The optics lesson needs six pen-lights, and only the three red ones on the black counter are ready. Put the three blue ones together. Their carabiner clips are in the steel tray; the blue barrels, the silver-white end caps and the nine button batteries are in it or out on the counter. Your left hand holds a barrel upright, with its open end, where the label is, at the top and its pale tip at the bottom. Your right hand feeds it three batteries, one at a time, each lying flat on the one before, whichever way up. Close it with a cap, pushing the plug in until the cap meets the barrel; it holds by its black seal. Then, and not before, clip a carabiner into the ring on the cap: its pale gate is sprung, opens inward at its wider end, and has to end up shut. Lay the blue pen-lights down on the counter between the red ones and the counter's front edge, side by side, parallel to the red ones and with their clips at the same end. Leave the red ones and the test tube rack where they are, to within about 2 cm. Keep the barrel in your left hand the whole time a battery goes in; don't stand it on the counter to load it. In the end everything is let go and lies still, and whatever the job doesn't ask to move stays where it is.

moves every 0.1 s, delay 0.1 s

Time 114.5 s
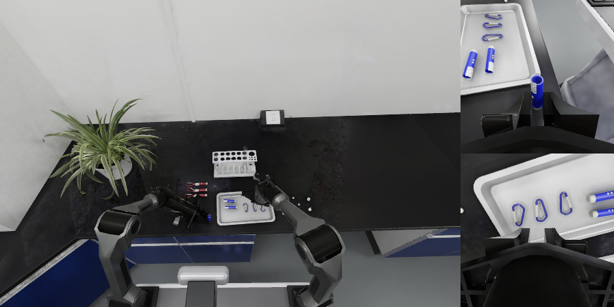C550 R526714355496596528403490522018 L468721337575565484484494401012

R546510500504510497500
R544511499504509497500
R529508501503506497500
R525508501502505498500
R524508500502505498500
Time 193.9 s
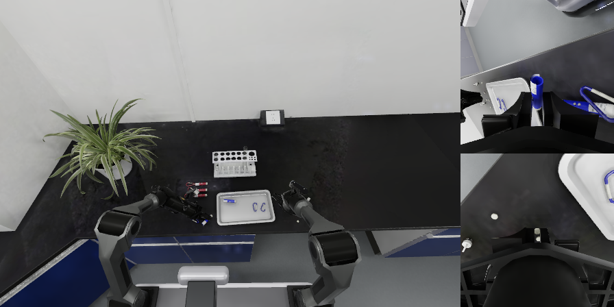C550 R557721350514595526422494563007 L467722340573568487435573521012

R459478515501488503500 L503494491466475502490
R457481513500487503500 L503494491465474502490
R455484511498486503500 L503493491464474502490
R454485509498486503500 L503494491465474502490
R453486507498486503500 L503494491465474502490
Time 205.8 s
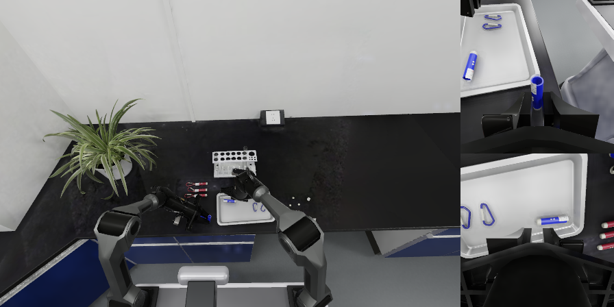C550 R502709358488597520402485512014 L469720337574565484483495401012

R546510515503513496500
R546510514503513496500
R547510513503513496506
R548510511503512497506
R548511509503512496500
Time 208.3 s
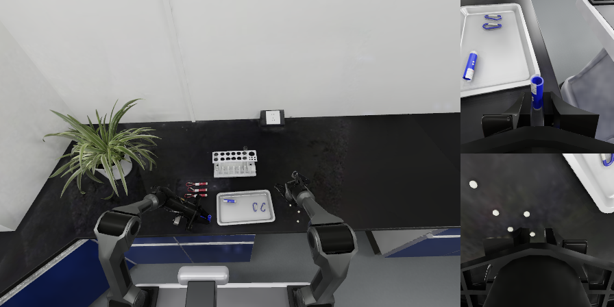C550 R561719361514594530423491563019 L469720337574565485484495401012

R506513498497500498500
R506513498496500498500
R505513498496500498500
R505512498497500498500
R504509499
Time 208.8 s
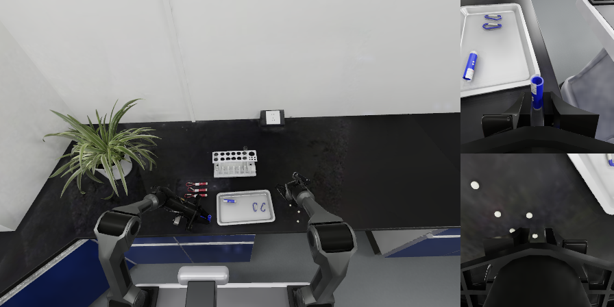C550 R562721360514595529423492563019 L469720337574565485484495401012

R503505500
R502503500
hold
hold
hold
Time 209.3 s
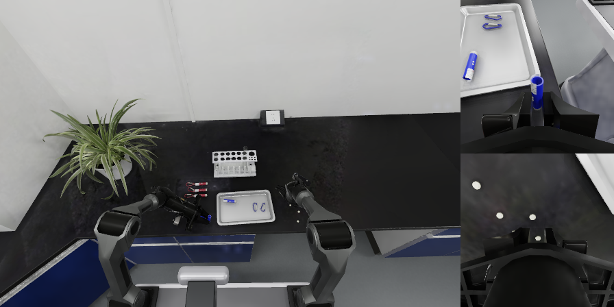C550 R563723360516595528423494564019 L469720337574565485484495401012

hold
R500506498498500500500
R500512497496500500500
R500516495495500500500
R500517495494500500500
R500515495495500500500
R500513496496500500500
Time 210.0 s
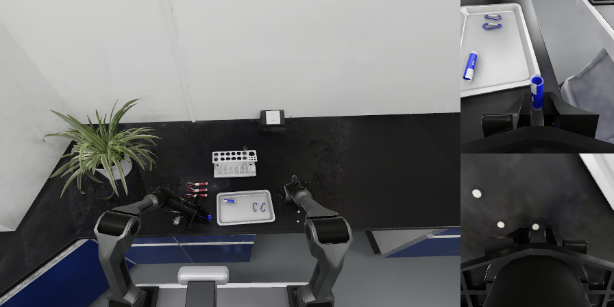C550 R563728359516596522423498564019 L469720337574565485484495401012

R500507497
R500506498
R500506498498500500487
R500506498498500500487
R499506497498500500495
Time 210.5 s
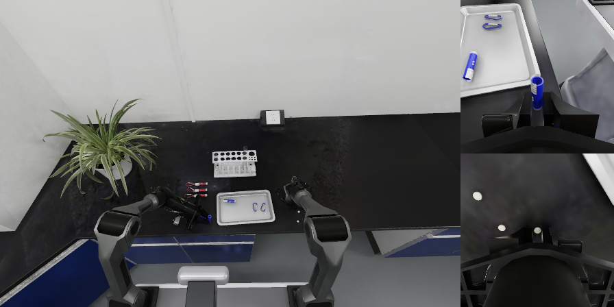C550 R564729358516596521423499564010 L469720337574565485484495401012

R498506497
R498506497
R498506497
R498506498
R498506498
R496492500502499501500
R495478502506499501500
R482472505506495501500
R470468509506492502500
R471475508504492502500
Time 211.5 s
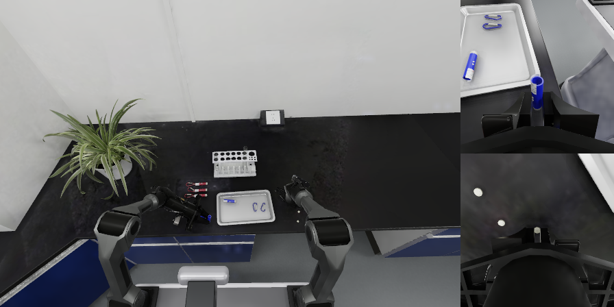C550 R562725359515596525422496562007 L469720337574565485484495401012

R467478508502491503500
R462479508501490503500
R460478507501490503500
R455480505501489503500
R454482503500488503500
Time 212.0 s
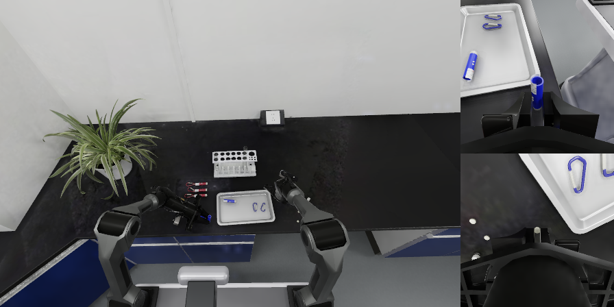C550 R548719362509596528415493552007 L469720337574565485484495401012

R455483503499488503500
R455485501499488504500
R454486498498488504500
R454487496498488504500
R453487494498487504500
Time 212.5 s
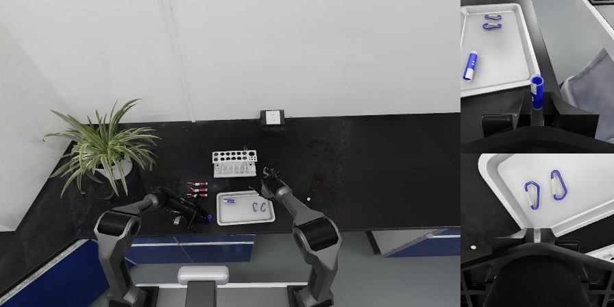C550 R532715363502596527408491538007 L469720337574565485484495401012

R453486493498487504500
R454486492498488504500
R454486490498487504500
R453486488498487504500
R455486487498487504500
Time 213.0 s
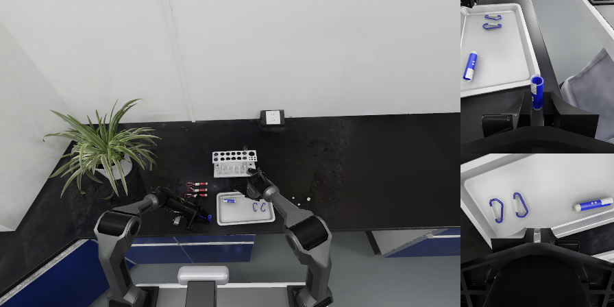C550 R515713360494597523403489522007 L469720337574565485484495401012

R455485484498487505500
R454485482497487505500
R455485482497487505500
R456485480497487505500
R455484477497486505500
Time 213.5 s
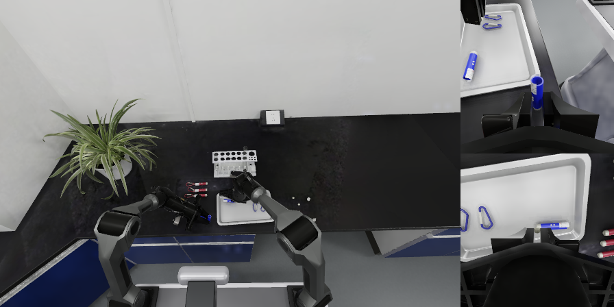C550 R500711356488598518401487507007 L469720337574565485484495401012

R458484477498487505500
R458484476497487505500
R460485475497487505500
R465486478497489505500
R470486479498490505500
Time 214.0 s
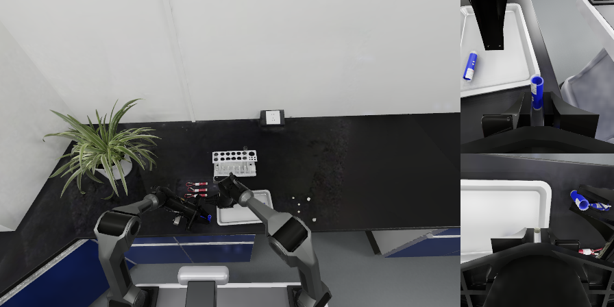C550 R483710348483598511402484489007 L469720337574565485484495401012

R474486482498492505500
R477486483498493504500
R480487485498494504500
R484487487499495504500
R486488489499496504500
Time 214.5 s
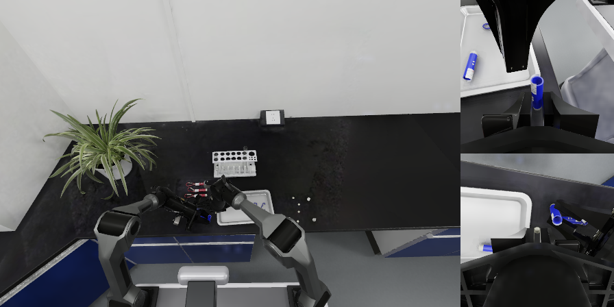C550 R476709343480598507403482481007 L469720337574565485484495401012

R486489490499496504500
R485490491498496504500
R485491490498496503500
R485491490498496503500
R487489490499497503500
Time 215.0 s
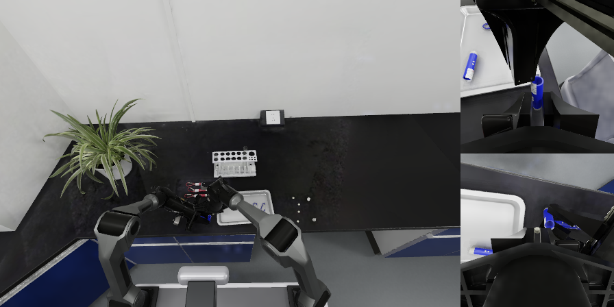C550 R473711342480598505404482478007 L469720337574565485484495401012

R490487492499497504500
R491487492499498504500
R492487493499498504500
R492487493499498504500
R492487493499498504500
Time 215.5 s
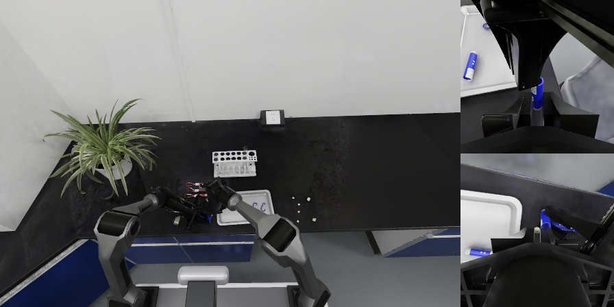C550 R472711341480598505404482477007 L469720337574565485484495401012

R494488494500499503500
R496490496
R498492498
R499494499
R500497500
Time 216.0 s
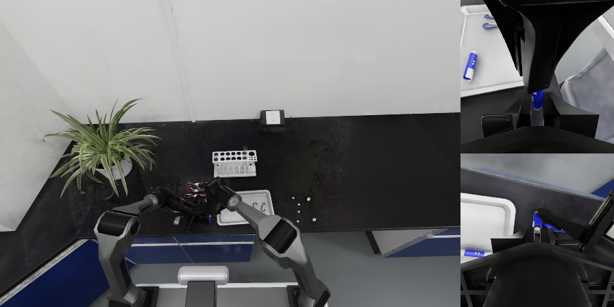C550 R470709339478597504405479476007 L469720337574565485484495401012

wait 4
R501504500499500499500
R501507500
R501508500498500498500
R501511500
R501514500498500498500
R501513500
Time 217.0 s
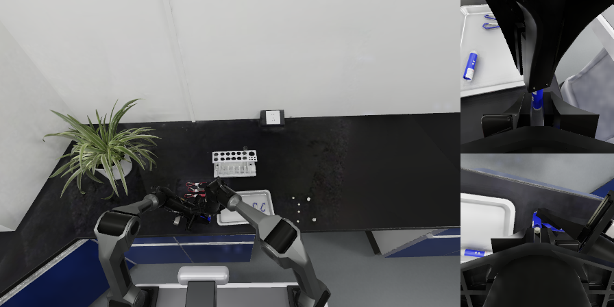C550 R470709339478597504405479476007 L469720337574565485484495401012

R501511501
R501509501
R501509501
R501508501
R499507502
R498505503
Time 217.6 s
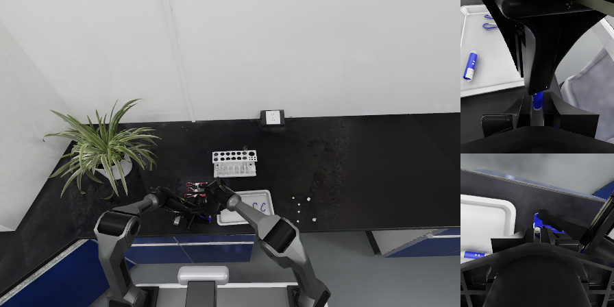C550 R470710339478598503405480476007 L469720337574565485484495401012

R498502503
R499502502
hold
hold
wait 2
R500501501500500500508
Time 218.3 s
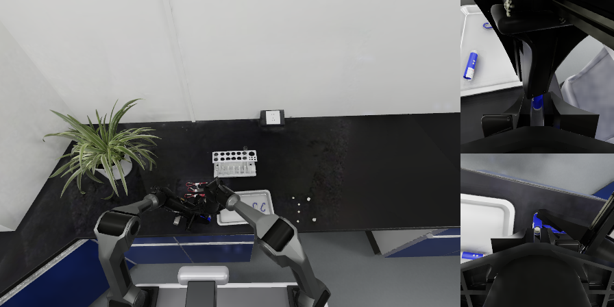C550 R470711340479598502405480476007 L468721337574566485484495401012

R501501501500500500508
R501501501500500500505
hold
hold
hold
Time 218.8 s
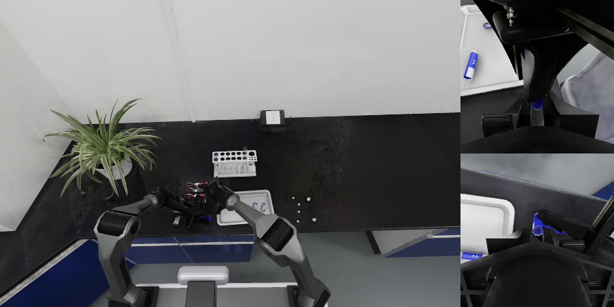C550 R470711340479598502405480476014 L468720337574566485484495401012

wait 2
R500493501502500501500
R500486501503500503500
R507483504504503503500
R514482507504505502500
R524488513504509500500
R533494518504512499500
R539498521504514498500
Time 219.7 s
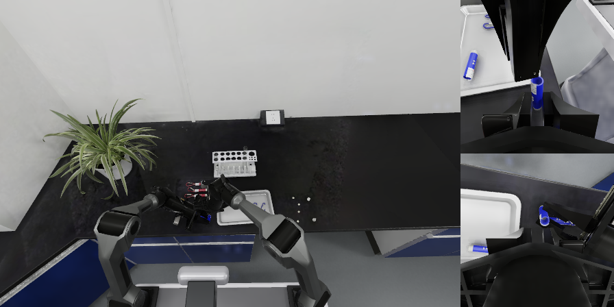C550 R474707342477597506404478481014 L468720337574565485484495401012

R541500521504515497500
R535499518504513497500
R535500516504512497500
R538501515505513497500
R540502515505513497500
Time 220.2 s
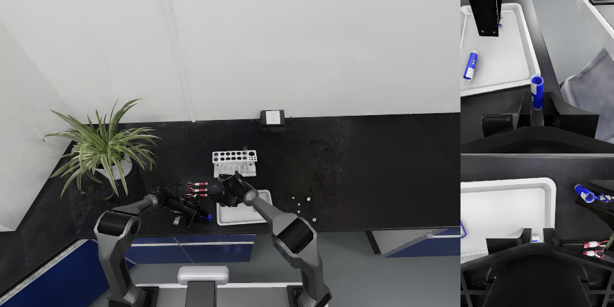C550 R490708350482597514402482499014 L468720337574565485484495401012

R542502514504514497500
R543503513504514497500
R542503512504513497500
R543504510505513497500
R544505508505513496500
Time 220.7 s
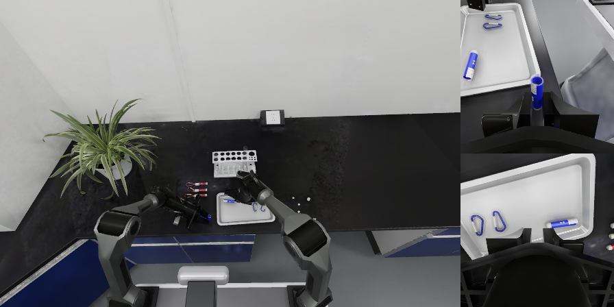C550 R507709354489597520403485518014 L468720337574565485484495401012

R543505507504513496500
R544505505504513496500
R545506503504513496500
R544506502504512496500
R544507500504512496506
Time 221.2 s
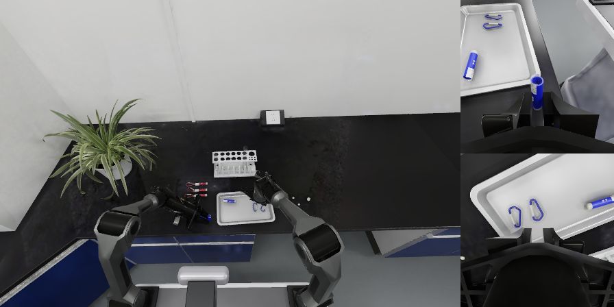C550 R524711355496597525407487535014 L468720337574565485484495401012

R544508498503512496506
R543508496503512496500
R543509494503512496500
R543509492503512496500
R542510491503511496500
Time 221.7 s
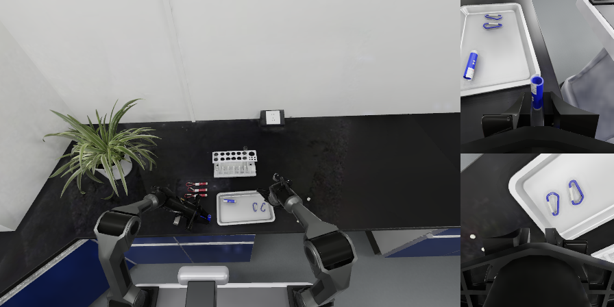C550 R540713354503596528414488550020 L468720337574565485484495401012

R542511488502511496500
R541512486502511496500
R538512486501511496500
R533512486501509496500
R527511488501507496500
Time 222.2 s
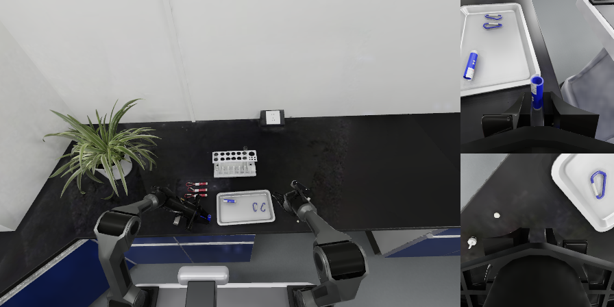C550 R557716347512595530425489566020 L468720337574565485484495401012

R522511489500505497500
R518510491500504497500
R513509493499503497500
R510510495499502497500
R509510495498501498500
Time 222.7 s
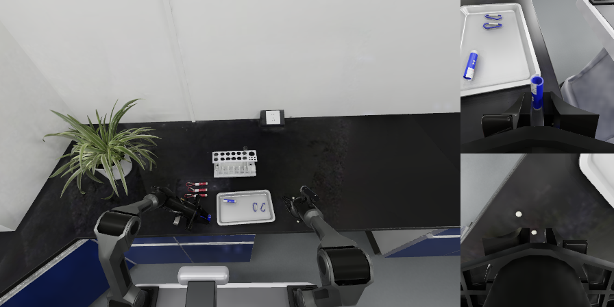C550 R564719343516594530431489572020 L468720337574565485484495401012

R508511495497500498500
R508512495497500498500
R507513495497500498500
R507514494496500498500
R505513495496499497500
